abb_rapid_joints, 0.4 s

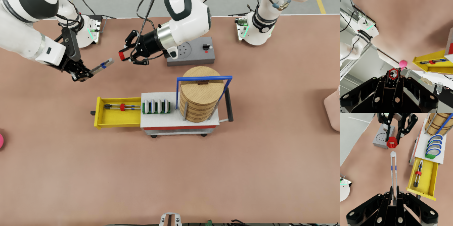R joints 0 -14 15 -135 29 116 -111, 411 -317 282, -14 34 -93, 93 37 -1, 16. L joints -40 21 -26 -106 -107 164 -87, 350 -169 316, 7 -90 -43, 81 31 -50, 32. Camera 829 27 933, -35 -2 -94, 0 100 -2
T_ROB_R: MoveAbsJ [0.0,-14.1,14.9,-135.2,29.1,116.0,-110.6], vmax, fine, tool0;
T_ROB_R: g_MoveTo 16.4;
T_ROB_L: MoveAbsJ [-40.0,20.9,-25.6,-106.1,-107.2,164.3,-87.2], vmax, fine, tool0;
T_ROB_L: g_MoveTo 32.0;

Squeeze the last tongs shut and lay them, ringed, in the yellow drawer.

T_ROB_R: MoveAbsJ [0.1,-14.8,14.9,-135.7,29.1,116.4,-109.6], vmax, fine, tool0;
T_ROB_R: g_MoveTo 0.0;
T_ROB_L: MoveAbsJ [-39.1,22.0,-26.4,-104.9,-108.7,164.1,-85.7], vmax, fine, tool0;
T_ROB_L: g_MoveTo 0.4;
